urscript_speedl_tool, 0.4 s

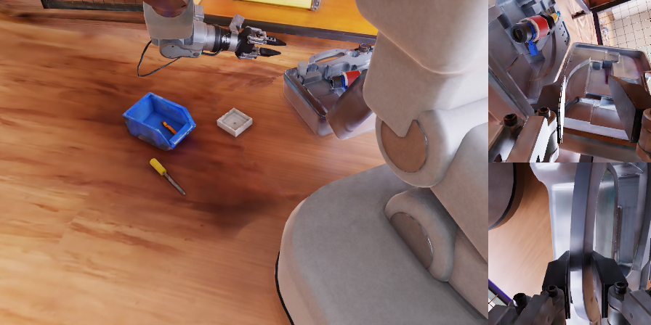R 449 522 811, 1 98 -21, -41 20 89, 17. L 97 614 949, 94 28 19, 32 -92 -24, 35. Camera 867, 0 75 66, 100 0 0

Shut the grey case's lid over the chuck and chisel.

speedl(in_tool([0.005, 0.124, -0.054, -0.08, 0.01, 0.03]), a=5) # right
rq_move(225) # right
speedl(in_tool([0.000, 0.000, 0.000, 0.00, 0.00, 0.00]), a=5) # left
rq_move(168) # left
